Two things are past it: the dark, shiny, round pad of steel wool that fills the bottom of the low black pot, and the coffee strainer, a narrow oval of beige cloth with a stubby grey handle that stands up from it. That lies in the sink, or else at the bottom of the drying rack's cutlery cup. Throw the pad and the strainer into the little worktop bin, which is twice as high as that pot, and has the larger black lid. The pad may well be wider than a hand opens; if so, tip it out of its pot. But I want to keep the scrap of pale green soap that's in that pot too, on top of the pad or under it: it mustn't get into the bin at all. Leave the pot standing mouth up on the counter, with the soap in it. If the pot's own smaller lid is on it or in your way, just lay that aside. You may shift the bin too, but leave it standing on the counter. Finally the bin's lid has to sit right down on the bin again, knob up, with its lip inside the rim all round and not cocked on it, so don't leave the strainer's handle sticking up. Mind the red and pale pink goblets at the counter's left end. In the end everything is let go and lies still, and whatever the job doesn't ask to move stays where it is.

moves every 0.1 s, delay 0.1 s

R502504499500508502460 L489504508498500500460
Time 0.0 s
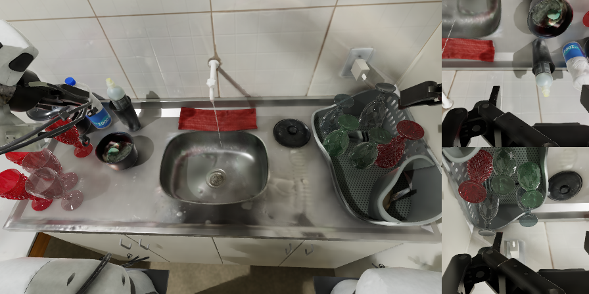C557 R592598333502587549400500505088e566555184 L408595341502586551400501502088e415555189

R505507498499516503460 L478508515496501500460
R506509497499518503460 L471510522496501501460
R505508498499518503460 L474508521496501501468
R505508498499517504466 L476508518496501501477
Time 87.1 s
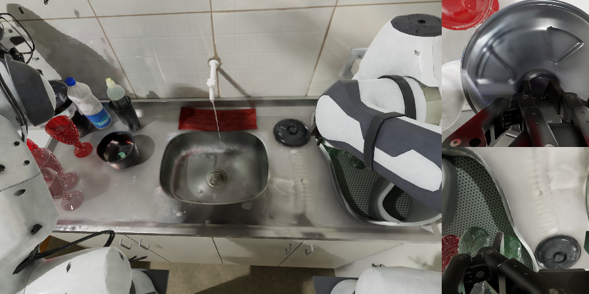C557 R563636333503600509404501529088e562535213 L323646408501600499401501513026e395564313

L506504499
L506505499
L504504500
L501503499
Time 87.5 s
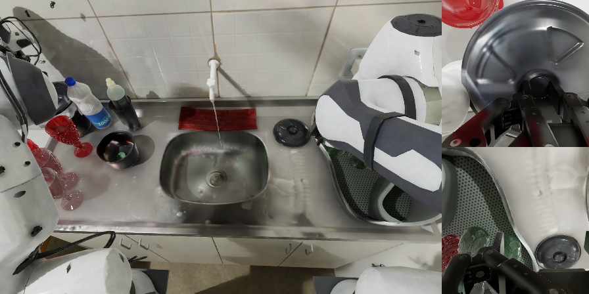C557 R563636333503600509404501529088e562535213 L325648408501600499401501513026e396563313

L501505499500500498490
L501507500500501497490
L501506501500501497490
L500505501500500498490
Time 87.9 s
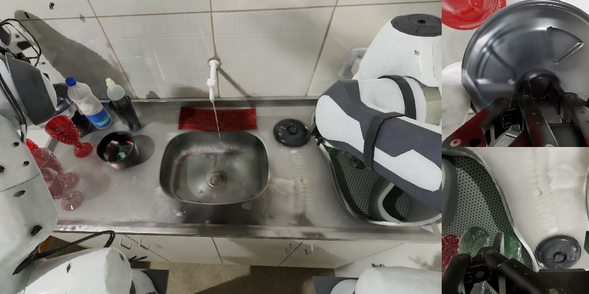C557 R563636333503600509404501529088e562535213 L326650408503600499401503513026e395563313

L501504501
L500503501500500499518
L500503501500500499518
L500502501500500500518
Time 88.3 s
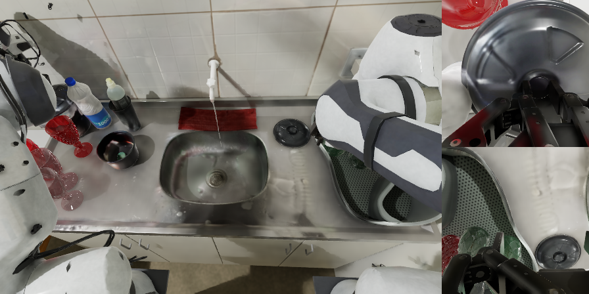C557 R563636333503600509404501529088e562535213 L326651408505600499401505513029e394564314

L499501500500500500512
hold
hold
hold
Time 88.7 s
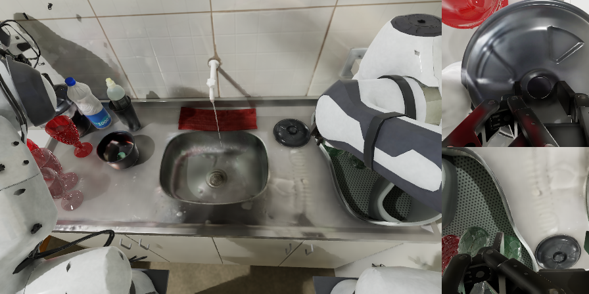C557 R563636333503600509404501529088e562535213 L326651408505600499401505512044e394565314

L500486500500501500540
L500470500500501500540
L499460495500500500540
L497462492500499500532
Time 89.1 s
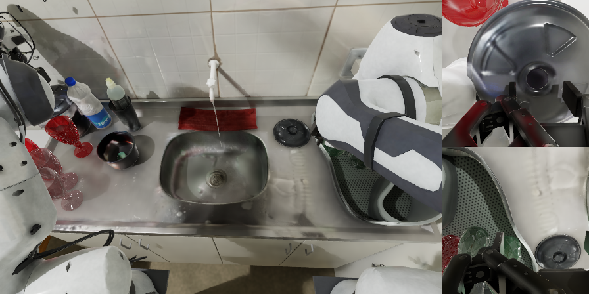C557 R563636333503600509404501529088e562535213 L326643408505600500401505514059e394563313

L497468491499500500524
L498467491499500500515
L499479494499500500507
L499494497
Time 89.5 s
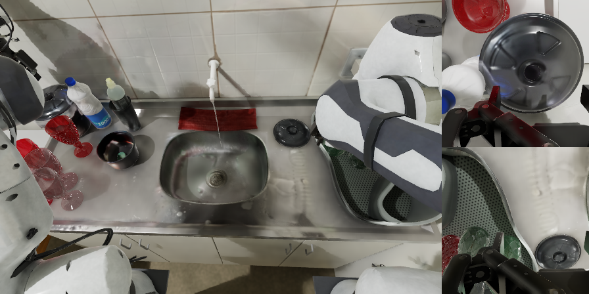C557 R563636333503600509404501529088e562535213 L325629405505600499401505513088e394560310

L500505500
L500503502
L500498500
hold
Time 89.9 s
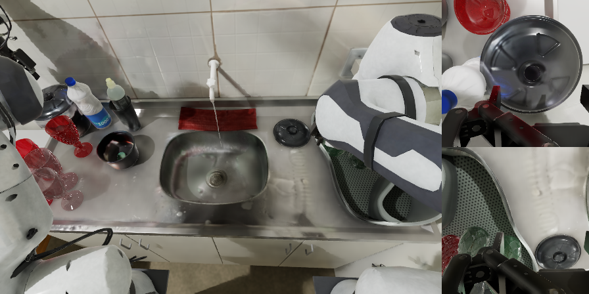C557 R563636333503600509404501529087e562535213 L325629405505600499401505513088e393560310

hold
hold
hold
hold
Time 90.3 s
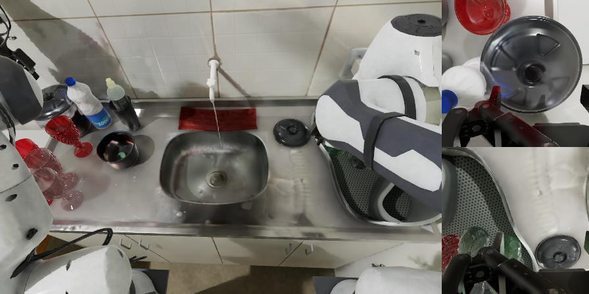C557 R563636333503600509404501529087e562535213 L325629405506600499401506513088e393559309

hold
hold
hold
hold
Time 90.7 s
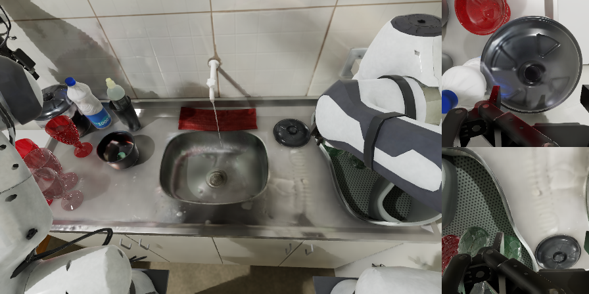C557 R563636333503600509404501529087e562535213 L325629405505600499401506513088e393559309

hold
hold
hold
hold
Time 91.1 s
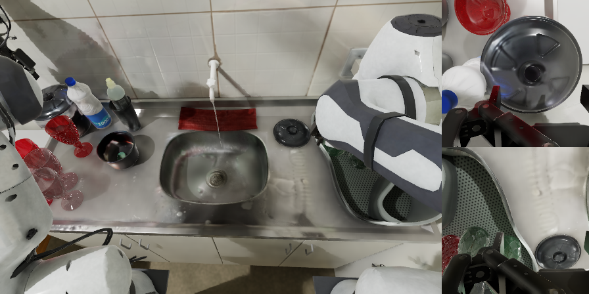C557 R563636333503600509404501529087e562535213 L325629405505600499401506513088e394559309

hold
hold
hold
hold
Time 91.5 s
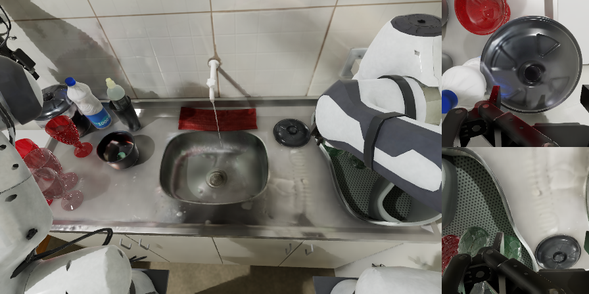C557 R563636333503600509404501529087e562535213 L325629405505600499401505513088e394559309

done
